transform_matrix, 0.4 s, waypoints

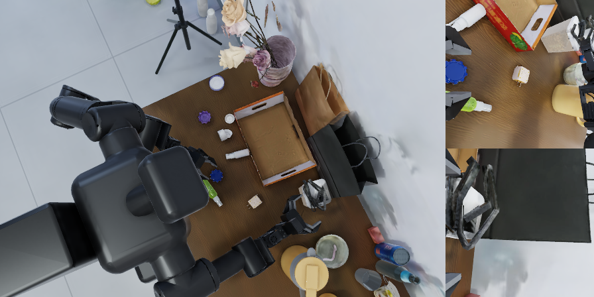R 456 -232 163, 95 14 -26, 14 -99 0, 107. L 171 53 130, 41 -63 -67, -85 -53 -2, 50. Camera 183 -98 1488, 5 15 -99, 90 -43 -2
right matrix: 0.261 0.143 0.955 0.456 0.038 -0.990 0.138 -0.232 0.965 0.000 -0.264 0.163; gripper: 0.107
left matrix: 0.344 -0.846 0.406 0.171 -0.570 -0.532 -0.626 0.053 0.746 -0.016 -0.666 0.130; gripper: 0.050

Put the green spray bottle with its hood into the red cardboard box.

right gripper: 0.106
left matrix: 0.223 -0.939 0.261 0.155 -0.642 -0.343 -0.685 0.012 0.733 -0.015 -0.680 0.110; gripper: 0.049
